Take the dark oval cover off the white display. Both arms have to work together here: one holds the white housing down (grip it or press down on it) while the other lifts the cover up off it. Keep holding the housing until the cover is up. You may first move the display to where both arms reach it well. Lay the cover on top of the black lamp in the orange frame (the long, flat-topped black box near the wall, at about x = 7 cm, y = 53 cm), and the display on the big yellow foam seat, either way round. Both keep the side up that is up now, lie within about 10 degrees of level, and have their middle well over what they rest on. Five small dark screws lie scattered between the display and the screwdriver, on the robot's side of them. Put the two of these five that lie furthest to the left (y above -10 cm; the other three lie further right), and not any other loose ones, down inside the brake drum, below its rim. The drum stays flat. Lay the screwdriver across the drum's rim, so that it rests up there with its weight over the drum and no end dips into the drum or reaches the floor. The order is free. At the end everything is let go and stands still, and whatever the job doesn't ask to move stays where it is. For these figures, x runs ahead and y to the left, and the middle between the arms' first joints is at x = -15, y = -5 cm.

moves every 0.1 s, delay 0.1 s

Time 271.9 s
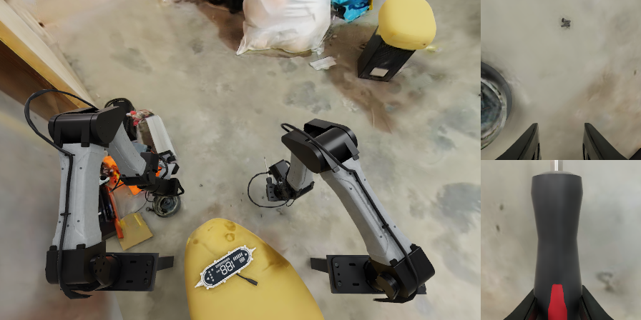C567 R533718304478597513597521510025 L439715305538592505592462496032

R481472516501503515490 L530470525502499489500
R480472515501503516490 L531470527502499489506
R480471514500503518490 L534468528502499488506
R479468515500504520490 L540464530502500486500
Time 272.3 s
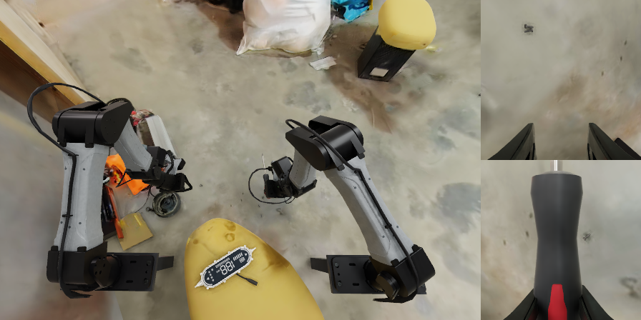C567 R529714306466593513594534507025 L448710308546589503589454498037

R477465516500504521490 L543460533502500485506
R476464516500504521490 L543459533502499485506
R476464514499504521490 L544459532502499484500
R482470512499503516490 L533467526502499488500
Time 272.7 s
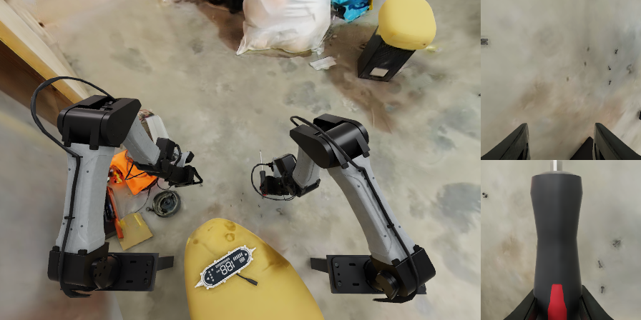C567 R524709309452586515587549502025 L460703313555584501584445498044

R482471511499502515490 L533466525501499488506
R480470513500502516490 L536464525500499487506
R478469514501503517490 L541460528501500486500
R473473513500503516490 L546458530502500485500
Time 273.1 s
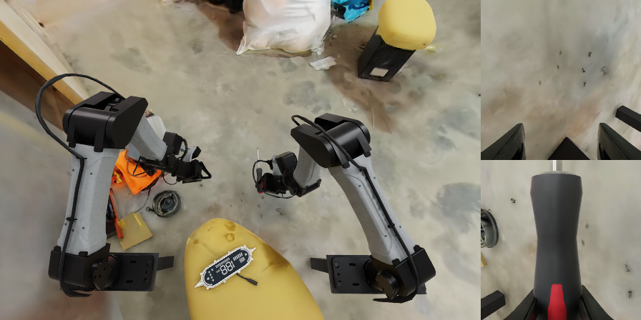C567 R518704311440579516580561498025 L470698316563578498578437501050

R469478510499502515490 L546459529502500485500
R474483508499501511490 L535466523501500488500
R470490506499499508490 L533473519502500490500
R471498502499499506490 L532479517502499492500
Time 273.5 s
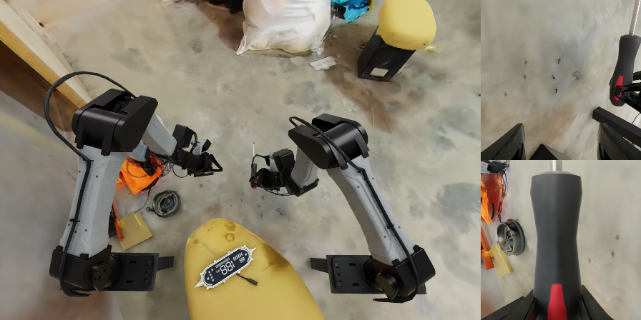C567 R513701314434573518574567495025 L479693320569572498572431501050

R475500501499499504490 L528482515502500493500
R483502499499499503490 L525487512501500495500
R489501501 L521492509501500496500
R491501503 L520496507501500496500
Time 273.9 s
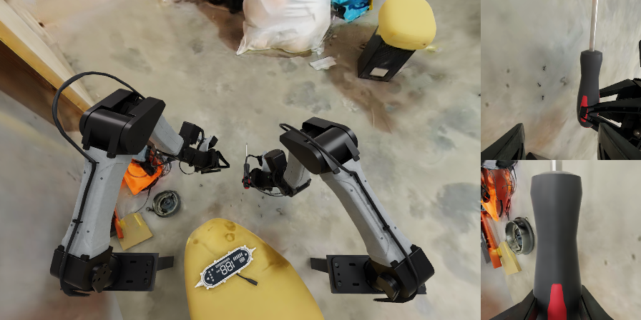C567 R506702313432571517572570495025 L486691323572570499570428501050

R491500502 L517499504
R491499502 L513502501
R493499502 L511502501
R495498503 L512501503
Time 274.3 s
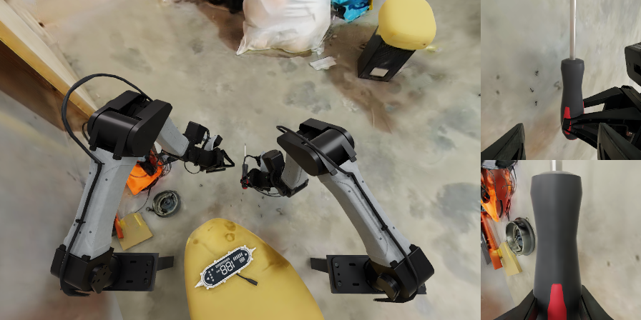C567 R504702313432571517572570495025 L491691324573569500569427500050

R496498503 L512501504
R496498503 L510500504
R496498503 L507499503
R496498502 L505499503
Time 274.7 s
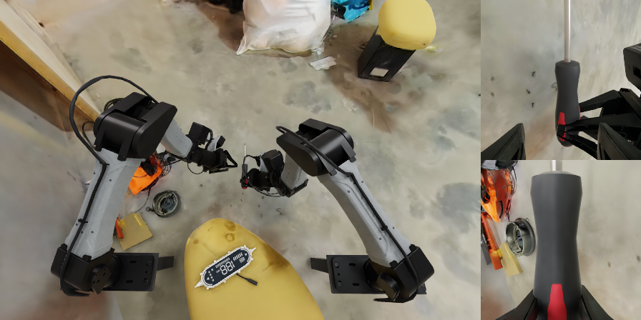C567 R504703314432571517571570495025 L493692324573568499568427501050

R496498502 L504498504
R497498502 L504498504
R497498502 L504498504
R496498502 L504498504
R496498502 L504498503
R496498502 L504499503
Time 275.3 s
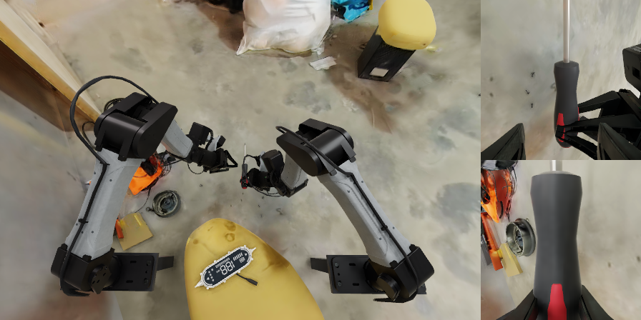C567 R504703314432571517571570495025 L493692324573568499568427501050

R497498502 L503499502
R496498502 L502499502
R497498502 L502499502
R497498502 L502499502
R497498501 L502499502
R497498501 L502499501
R497498501
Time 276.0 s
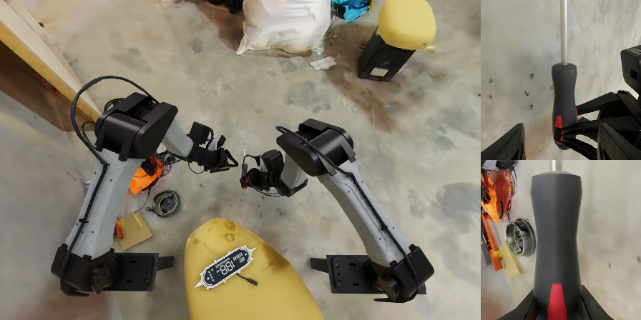C567 R504703314432571517571570495025 L494692324573568500568427501050

R497498501
R497498501
R497498501
R498498501
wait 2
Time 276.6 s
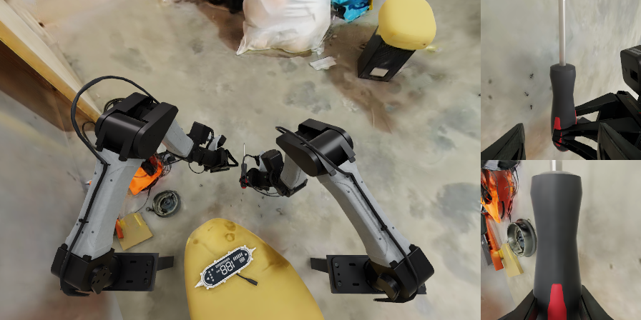C567 R504702314431571517571570495025 L494692324573568500568427500050

hold
L504503500
L508506499
L514511497
L517515495
L516516496
